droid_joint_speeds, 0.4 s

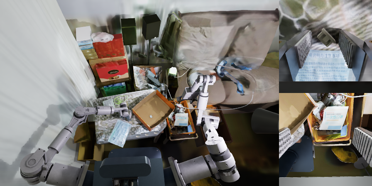R joints -61 81 120 -105 19 141 -3, 449 -409 253, -3 3 -100, 0 -100 -3, 81. L joints 16 100 2 -55 -80 63 -57, 415 57 20, 0 0 -100, -37 -93 0, 39. Camera -20 -42 1331, 47 -2 -88, -4 -100 0

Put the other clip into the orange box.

[0.00, 0.00, 0.00, 0.00, 0.00, 0.00, 0.00, 0.00, 0.00, 0.02, 0.00, 0.04, -0.01, 0.01, -0.01, 0.58]
